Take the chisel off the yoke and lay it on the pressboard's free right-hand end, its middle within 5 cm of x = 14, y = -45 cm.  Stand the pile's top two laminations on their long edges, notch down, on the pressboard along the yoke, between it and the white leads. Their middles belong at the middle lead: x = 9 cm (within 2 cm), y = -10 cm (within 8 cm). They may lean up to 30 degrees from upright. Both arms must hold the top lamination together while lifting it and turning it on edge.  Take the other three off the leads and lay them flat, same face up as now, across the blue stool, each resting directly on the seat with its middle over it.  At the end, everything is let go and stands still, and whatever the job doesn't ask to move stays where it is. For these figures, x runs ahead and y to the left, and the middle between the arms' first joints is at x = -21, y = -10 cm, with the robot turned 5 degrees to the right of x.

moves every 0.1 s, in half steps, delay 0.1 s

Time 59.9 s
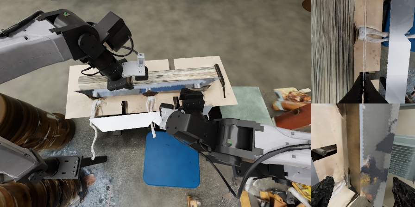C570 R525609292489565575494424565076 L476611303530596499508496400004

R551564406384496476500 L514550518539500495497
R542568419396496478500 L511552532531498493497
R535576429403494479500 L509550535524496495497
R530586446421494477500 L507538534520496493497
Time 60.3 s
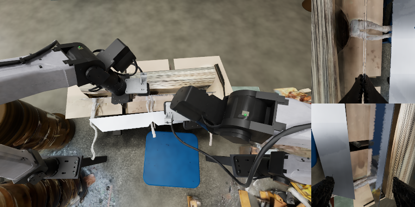C570 R528613286490591540495459591076 L476621300528596506506505400004

R526580459437494477500 L504536528515498495497
R521556462455492481500 L501530523513498498497
R515536465468490484500 L500522521511498499497
R514524467477490487500 L500518521510498501497
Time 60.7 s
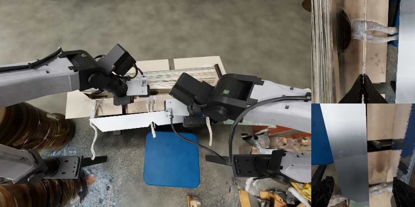C570 R529620285494597523495477597076 L477624301530595509507507400004

R516522471481490485500 L498518520510498501497
R517522472481490485500 L498518517509498502497
R519522474484490485500 L497518519509498502497
R519522477485492487500 L496516516509498502497
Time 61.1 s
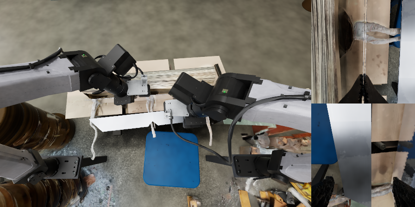C570 R529621284495598519492481598076 L477624302530595510507509401004

R516516482488496489500 L496512510506498503497
R511508488493498493500 L499504507
R507502495 L500500506
hold
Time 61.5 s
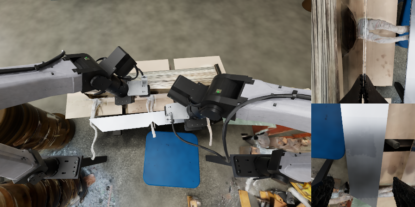C570 R531623281499599514489486598076 L477626304529595513508511401004

hold
hold
hold
R495506526 L500504503
R492512544501498501500 L500508508499502499497
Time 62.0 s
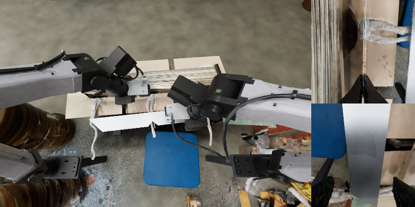C570 R531623282499599514489486599076 L477626304529595513508512401004

R491518554 L502510510
R490516540 L503506508
R487514532503494503500 L507500504
R483510530503494506500 L509502502
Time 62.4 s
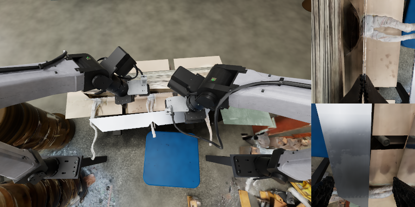C570 R532625288501599513490488599076 L476628305528595513509511401004

R483510533503496506500 L509504502
R484510532503498506500 L507504504
R486510528 L509506502
R485508519 L509506502
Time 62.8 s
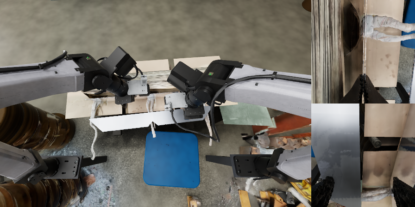C570 R531626292501599513489487599076 L476628305528595513509511401004

R485508519503500506500 L506508503
R487508520 L507510501
R487510523 L507514501
R488508519 L504514501
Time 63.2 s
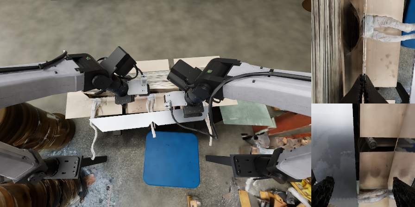C570 R531626294501599513489488599076 L476628305528595513509511401004

R487508515 L506514500
R488504510 L506514500
R486504509 L506514500
R488504508 L506514500
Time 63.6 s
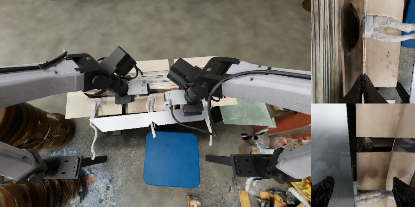C570 R531627295500599513489487599076 L476628305528595513509511401004

R488504508 L506514500
R490504508 L506514500
R493504505 L506514500
R497502503 L506514500
L506514500
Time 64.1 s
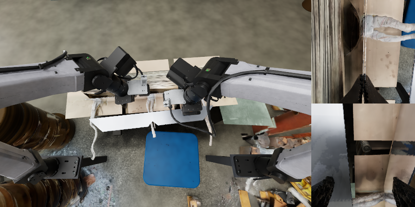C570 R530627296499599514489486598076 L476628305528595513509511401004

L506514500
L506514500
L506514500
L506514500501504499514
L506514500500504497507
L506512500
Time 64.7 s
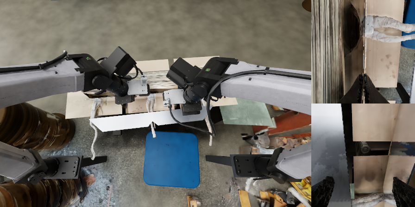C570 R530627296499599514489486598076 L476628304529595512508510401013

L502510504
L500508503
L499506501
L499504504
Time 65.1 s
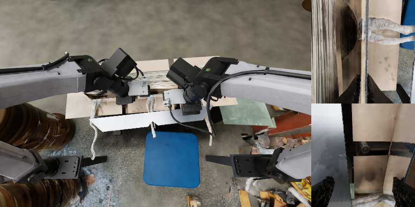C570 R530627296498599514489486598076 L477629304530595512507510401011

L485470492499500504500
L475438480495498509500
L459386474496494507500
L446334473497490506500
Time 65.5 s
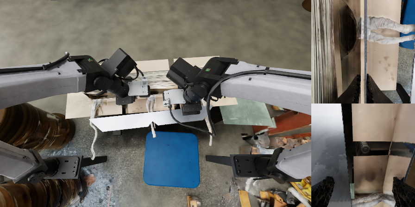C570 R530627296498599514489486598076 L476627304528595511507509401011

L402330470500476500500
L361354465500464500500
R498500509 L319398452493454505500
R495500517500500497500 L306434439486450509500
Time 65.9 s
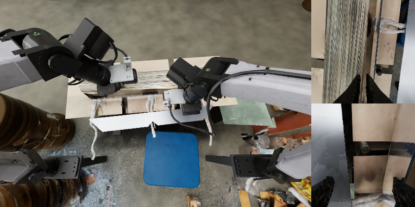C570 R530627296498599514489486598076 L461603307532592523521516404011

R493500526 L323452436483454509500
R489498533 L343456441485458508500
R494496522 L381462446487468505500
R499496510 L409470449489476503500
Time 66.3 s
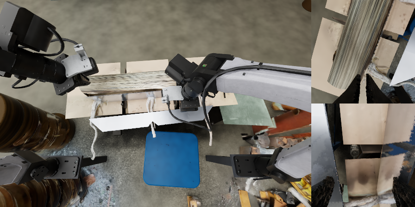C570 R528628301498599515490485598076 L435596305524593528544515412011

R503496500 L447484449487488502500
R504496498 L471492452487496502500
R504496498 L488494451487500502500
R504496498 L494492454489500501500
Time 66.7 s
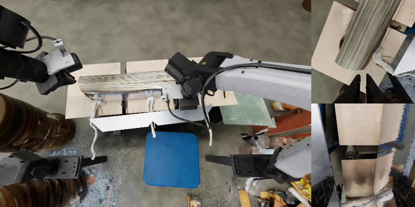C570 R528628301498599514489485598076 L430595304522593529549515414011

R504498498 L492492455489500501500
L494492456489500501500
L495492461492500500500
L497494468492500500500
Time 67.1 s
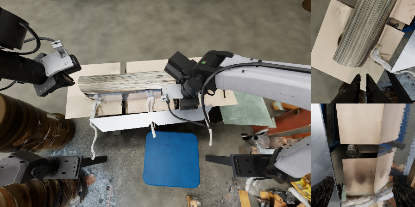C570 R528628301499599514489486598076 L429594302521594527549514414011

L498500479493500499500
L501502487494500500500
L503502494
L504500498
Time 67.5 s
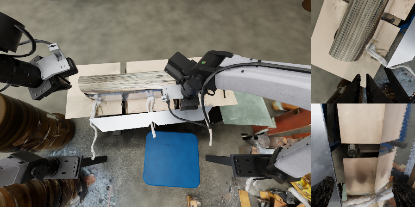C570 R528628301499599513489487598076 L428594299521595525549512414011

L504500501
L503500503
hold
hold
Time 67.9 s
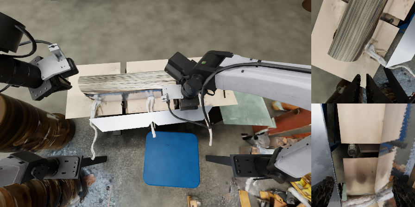C570 R528628301499599513489487598076 L428594299521595525549512414011

R476502473494504500500
R454506444489508498500
R415512409483508495500
R387516378478506494500
R402514391481504497500
